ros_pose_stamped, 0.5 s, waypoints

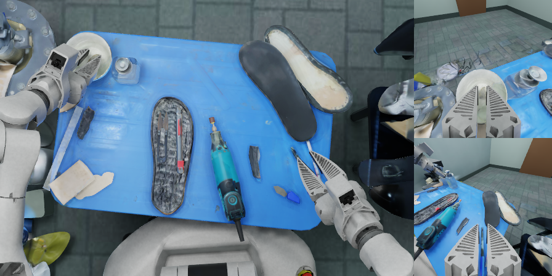R 441 -233 99, 64 32 -70, 45 -89 1, 22. L 709 238 39, 50 -31 -81, -52 -85 1, 24. Camera 414 -19 1467, 7 0 -100, -6 -100 -1
right_pose: {position: {x: 0.4409, y: -0.2330, z: 0.0987}, orientation: {x: -0.895, y: -0.216, z: -0.379, w: 0.088}}
right_gripper: {position: 0.0221}
left_pose: {position: {x: 0.7092, y: 0.2384, z: 0.0391}, orientation: {x: 0.915, y: -0.257, z: 0.298, w: 0.087}}
left_gripper: {position: 0.0235}

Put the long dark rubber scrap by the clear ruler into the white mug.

right_pose: {position: {x: 0.4409, y: -0.2331, z: 0.0986}, orientation: {x: -0.895, y: -0.217, z: -0.378, w: 0.089}}
right_gripper: {position: 0.0214}
left_pose: {position: {x: 0.7008, y: 0.2395, z: 0.0895}, orientation: {x: 0.892, y: -0.247, z: 0.364, w: 0.101}}
left_gripper: {position: 0.0233}
